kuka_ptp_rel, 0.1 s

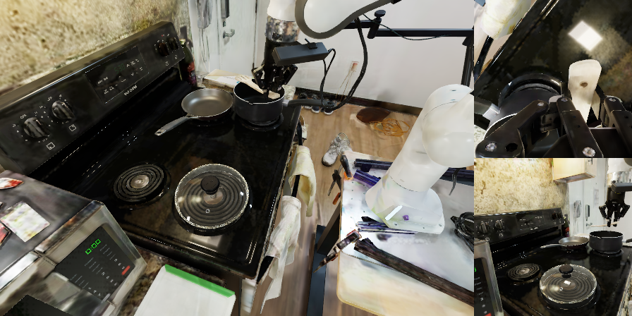R joints -11 -24 5 -139 -1 122 45, 445 -50 256, 8 -7 -99, 76 66 2, 25. Camera 332 580 608, 24 -67 -70, -94 -33 0

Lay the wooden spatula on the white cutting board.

PTP_REL {A1 0.16, A2 -0.38, A3 0.22, A4 -0.16, A5 -0.30, A6 0.10, A7 -0.30}
GRIP(0.4)
